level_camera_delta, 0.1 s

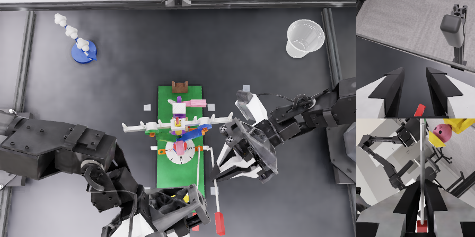R 65 594 64, -80 35 -48, 55 76 -36, 3. L -4 502 -59, 47 62 -63, -88 26 -39, 23. Camera 800, -1 96 29, 100 1 0

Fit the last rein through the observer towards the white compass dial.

R500500500500500500497 L516510530520499493501
